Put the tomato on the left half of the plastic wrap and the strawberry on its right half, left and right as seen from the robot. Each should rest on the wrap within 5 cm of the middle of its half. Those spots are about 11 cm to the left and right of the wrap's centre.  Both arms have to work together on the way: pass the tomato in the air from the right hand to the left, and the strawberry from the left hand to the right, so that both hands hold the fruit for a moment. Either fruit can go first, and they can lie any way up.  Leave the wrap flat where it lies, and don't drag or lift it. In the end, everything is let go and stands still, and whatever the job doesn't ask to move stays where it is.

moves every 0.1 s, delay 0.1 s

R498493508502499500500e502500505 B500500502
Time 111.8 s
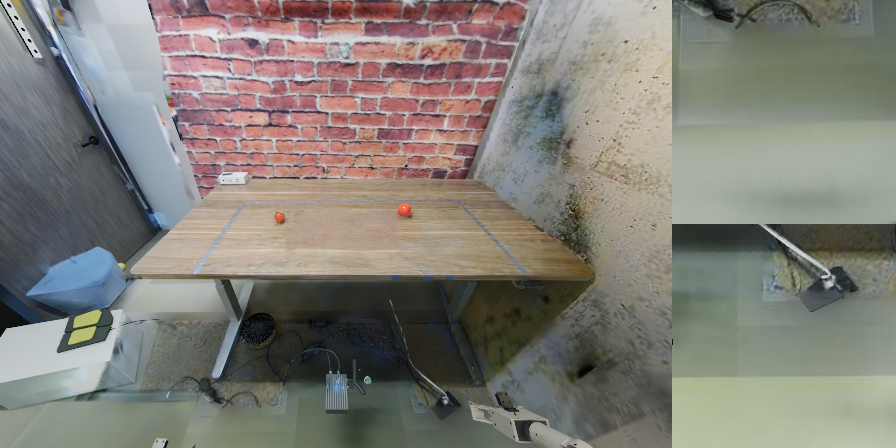C534 R610702315502585552600499499077e619633214 L391721295496586550600505499076e389632194 E500534

R491473531506498500500e506500517
R483446556512496501500e511499534
R476421573517493501500e515495546
R470404576520491500500e518489556
R466393570521490499500e520483560
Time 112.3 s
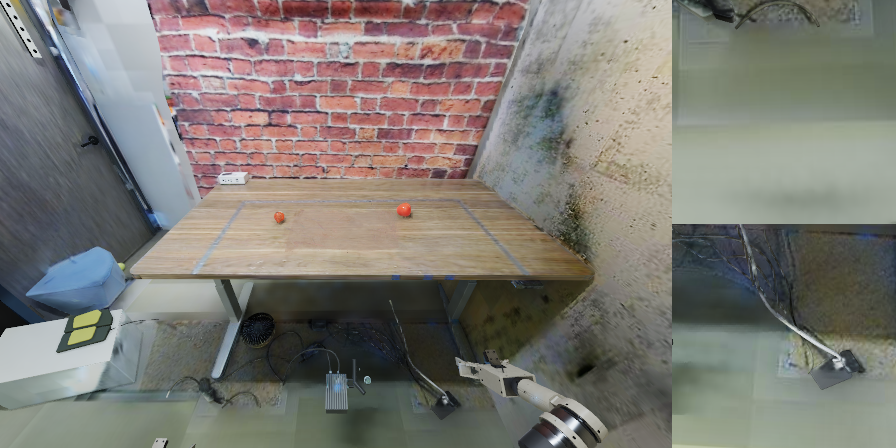C534 R599670344494571571600499509077e624629229 L391721295496586550600505499076e389632194 E500534

R465390558520489498500e520476561
R466395544518490497500e519471557
R470408530515491496500e517469549
R477425519512492496500e515470539
R484445511509495497500e512476527
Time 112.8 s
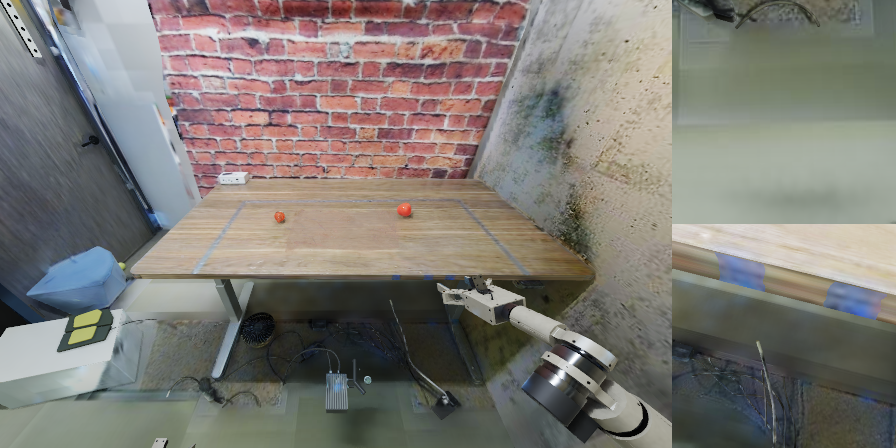C534 R581616366482546587596488526077e632617255 L391721295496586550600505500076e389632194 E500535

R491469505506497498500e507485515
R497489501e503495504
hold
hold
hold
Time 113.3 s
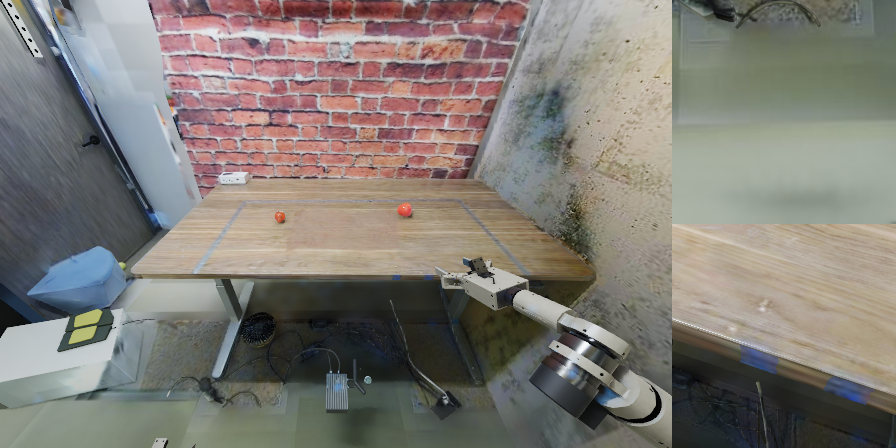C534 R579611366481543588595486527077e635612260 L391721295496586550600505499076e389633196 E500535

hold
L505498506500500499500e501501503
L518490521502500496500e505504513
L536477542505501491500e509507526
L554463560506503487500e513508539
L571446573508506484500e517507551
L586426579510510481500e520503559
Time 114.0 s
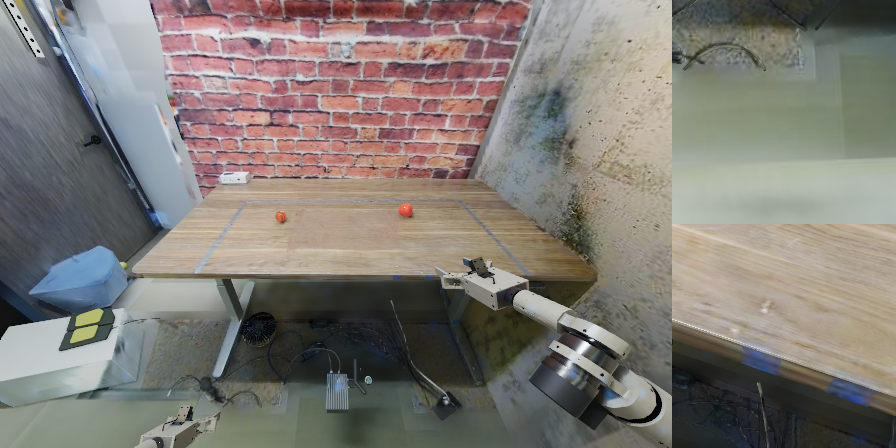C534 R579611366481543588595486527077e635612260 L414705319515581557599486494076e395634211 E500535

L597406577512514480500e522497565
L604387568514519480500e523490568
L607372551515523482500e524483569
L604363530517525485500e524476566
L595364508518527488500e522470560
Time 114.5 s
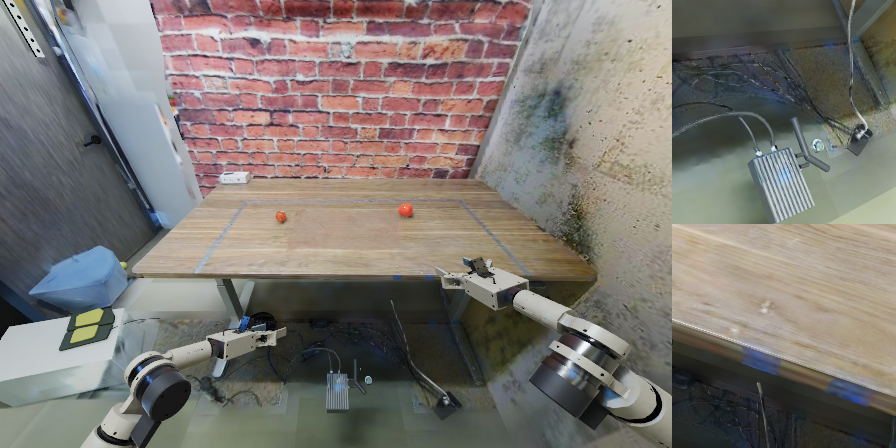C534 R579611366481543588595486527077e635612260 L470644349562553558579460452076e406628244 E500535

L583373489518528491500e521467553
L568389475518526494500e518467544
L551411469516521496500e514471533
L535436471512516498500e511477523
L520464482507509499500e507486513
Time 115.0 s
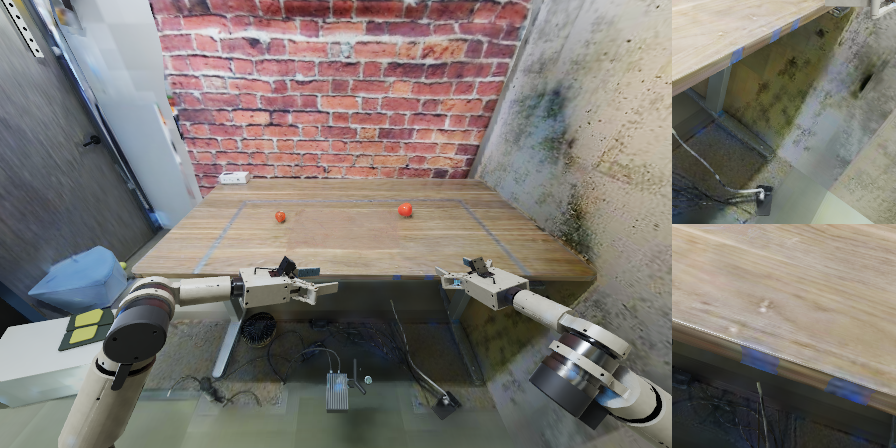C534 R579611366481543588595486527077e635612260 L503591337588531537545473415076e414615266 E500535

L507486494503503499500e502495505
L501497499
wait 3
B505500500
B510500500
B515501500
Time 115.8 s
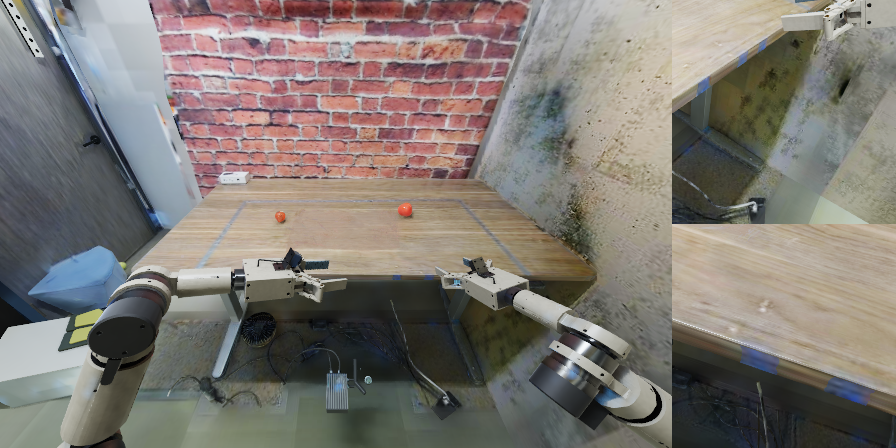C534 R579611367481543588595486527077e635612261 L505588336589529535543475413076e415612270 E500535

B518501500
B520501500
B520501500
B520501500
B520501500
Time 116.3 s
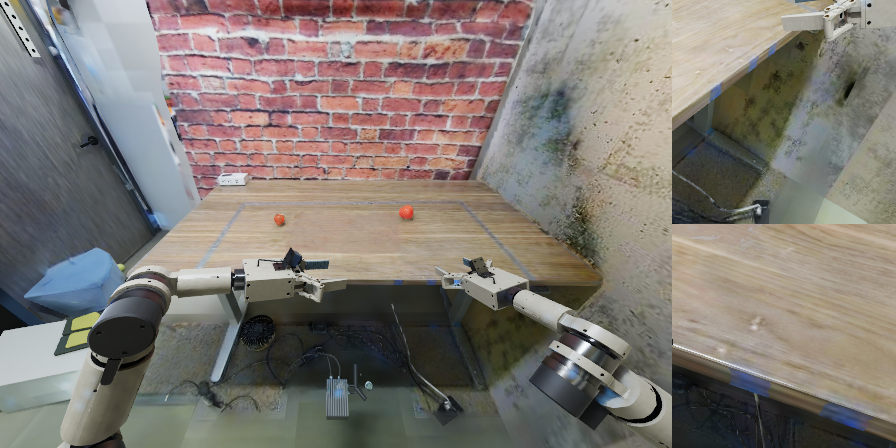C535 R580615368482543589595486526077e634616262 L505592338589529535542475413076e415616271 E500535

B520501500
B520501500
B520502500
B520502500
B519502500
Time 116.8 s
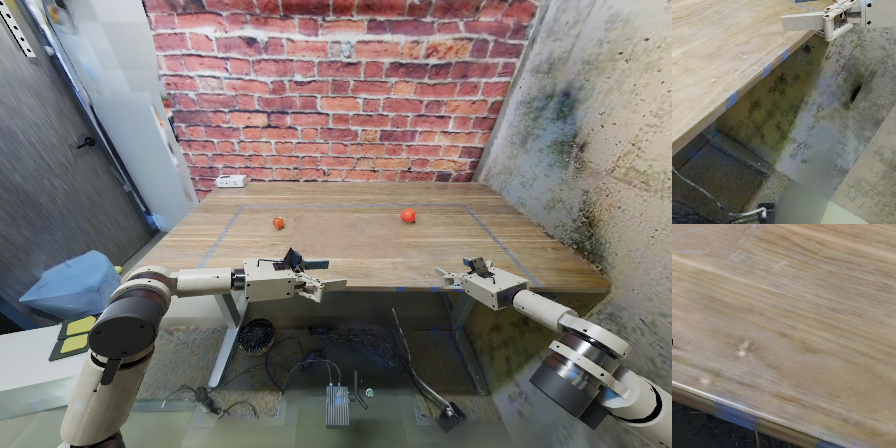C535 R578615368481543588595486527077e634616262 L503592337589529536543475413076e414615269 E500535

B519502500
B519501500
B520501500
B520501500
B520501500
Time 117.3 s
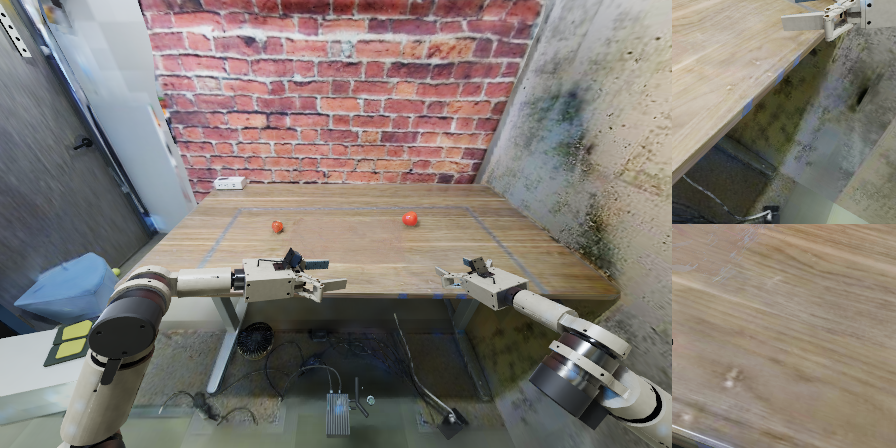C535 R577613365481543588595486527077e632615259 L502590335589529535542475413076e412614268 E500535

B520502500
B520502500
B520502500
B520501500
B520501500
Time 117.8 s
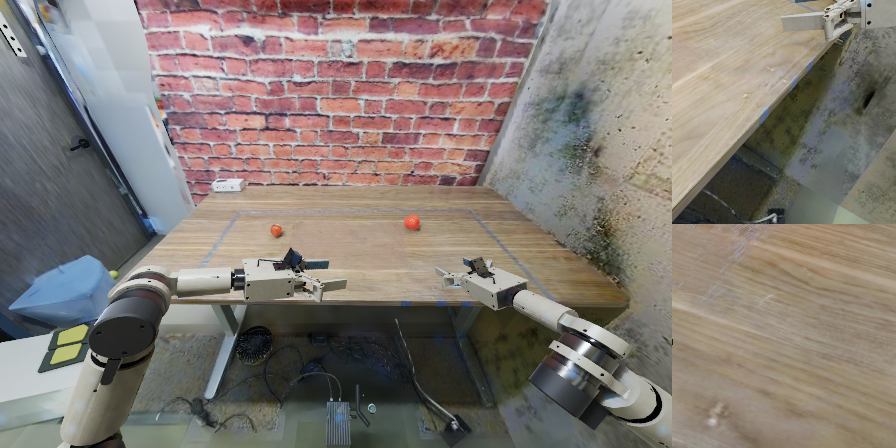C534 R574612367481543588595486527077e630613262 L500589337589529536543475413076e411613269 E500535

B520501500
B520501500
B520502500
B520502500
B519502500
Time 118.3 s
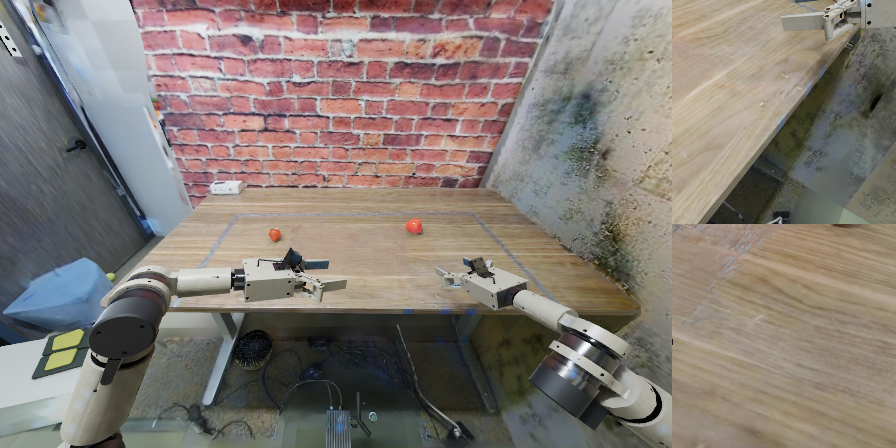C534 R575613369482543589596486526077e630614262 L501590339589529534542475413076e411614273 E500535

B519501500
B519501500
B520501500
B520501500
B520502500
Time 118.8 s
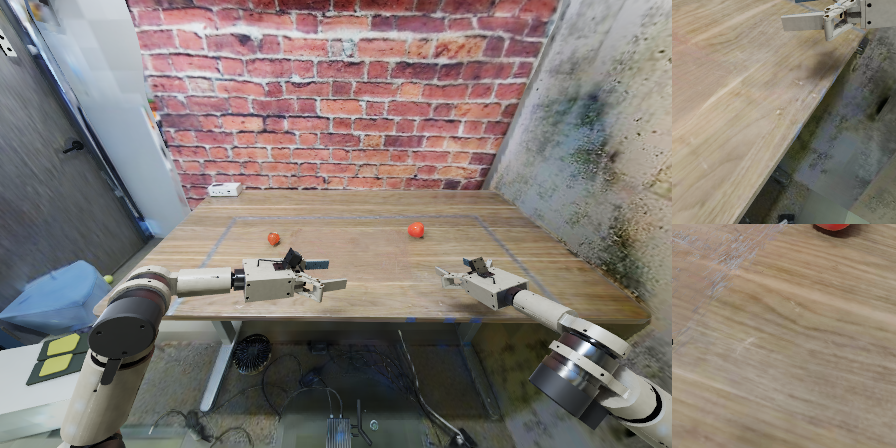C535 R575616365482543589596486526077e629618258 L500593336589529534541475412076e409617270 E500535

B520502501
B520502500
B520501500
B520501500
B520501500
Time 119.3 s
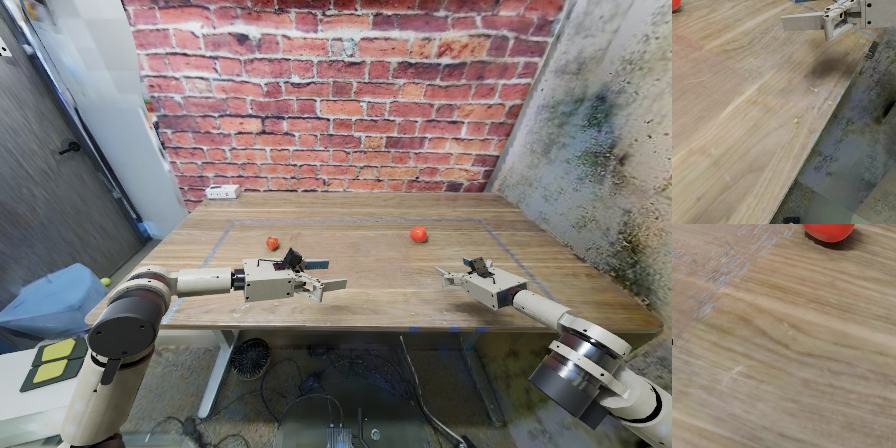C535 R579614365482543588595486527077e634615259 L504591335589529535542475413076e414615268 E500535

B520501500
B520502500
B520502500
B520502500
B519501500
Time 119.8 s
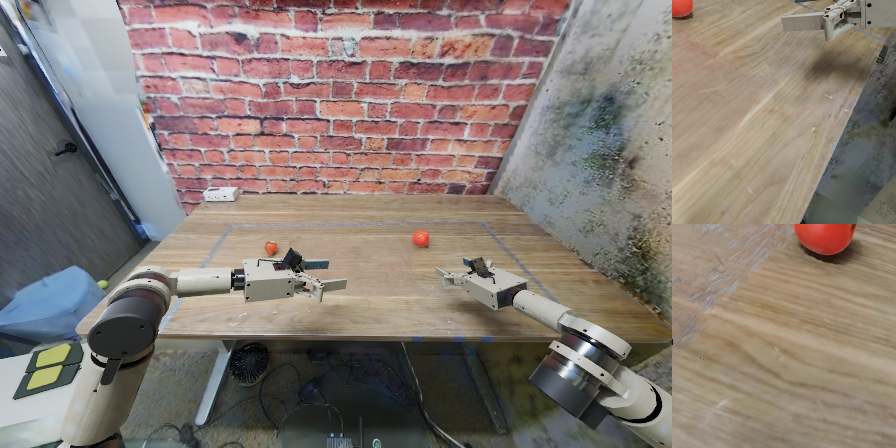C535 R575614367482543588595486527077e630615260 L500591337589529535542475413076e410615270 E500535

B519501500
B519501500
B520501500
B520502500
B520502500
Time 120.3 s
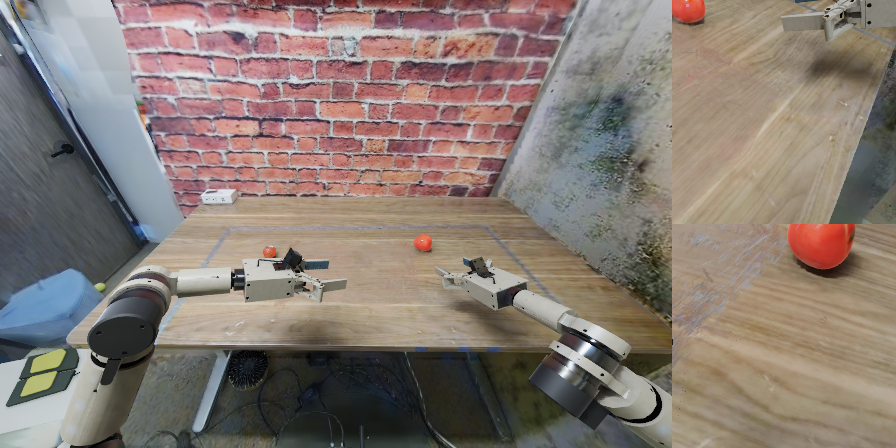C535 R578613366482543589596486526077e633614260 L503590336589529535542475413076e413614270 E500535

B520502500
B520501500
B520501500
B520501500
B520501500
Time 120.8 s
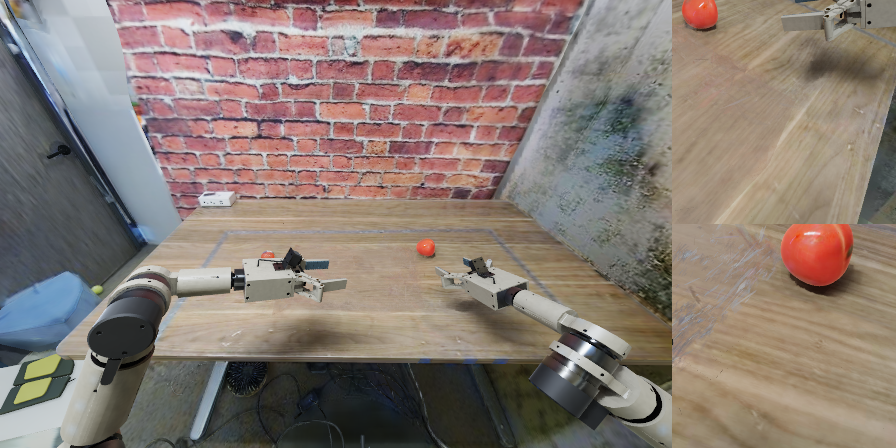C534 R576617367482543589596486526077e630618260 L501594338589529534541475412076e411618271 E500535

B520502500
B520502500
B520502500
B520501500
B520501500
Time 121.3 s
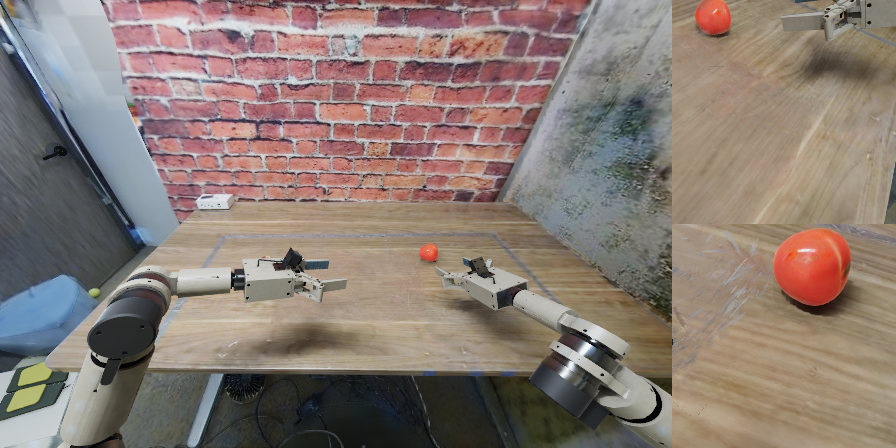C535 R576614367481543588595486528077e632615262 L501591337589529536543475413076e412615268 E500535

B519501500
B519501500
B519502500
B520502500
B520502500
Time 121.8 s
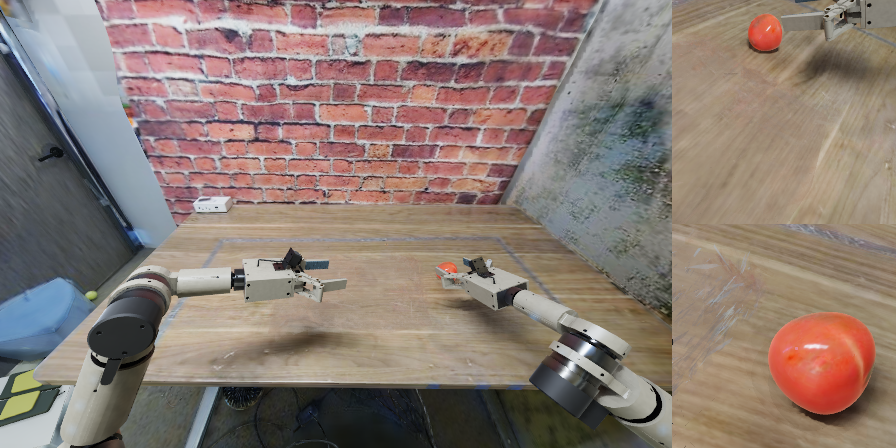C535 R576618370482543588595486526077e631619264 L502595340589529535542475413076e412619273 E500535

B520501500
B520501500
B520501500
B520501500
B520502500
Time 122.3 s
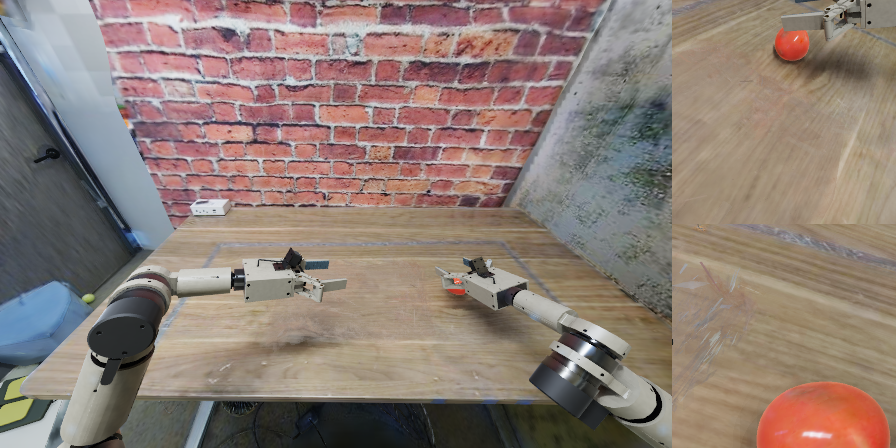C535 R576616368481543588595486527077e632618261 L502594338589529535542475413076e412617270 E500535

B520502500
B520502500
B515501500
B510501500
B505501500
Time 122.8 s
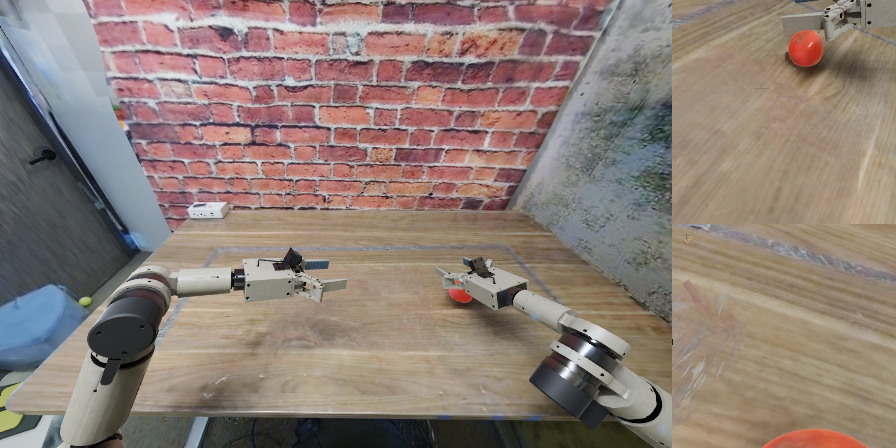C535 R578611365481543588595486527077e633612259 L503588335589529535542475413076e413612268 E500535

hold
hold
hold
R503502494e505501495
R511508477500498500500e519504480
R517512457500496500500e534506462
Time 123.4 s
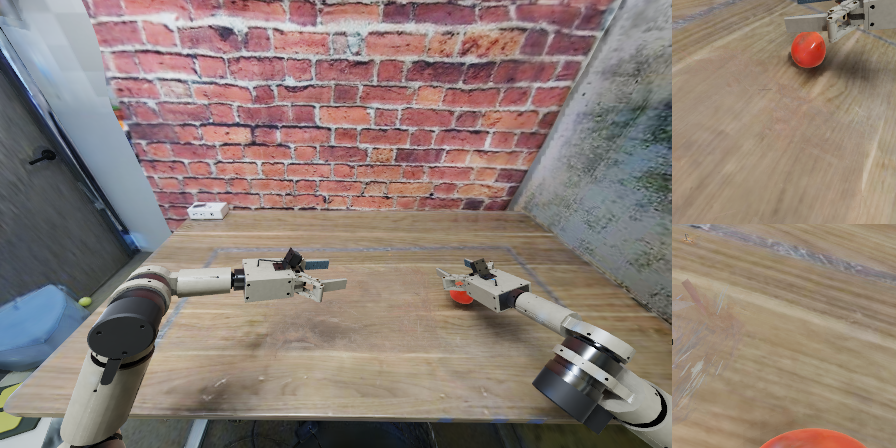C535 R579612360480543588595486528077e637613254 L503588335589529535543475413076e413612267 E500535

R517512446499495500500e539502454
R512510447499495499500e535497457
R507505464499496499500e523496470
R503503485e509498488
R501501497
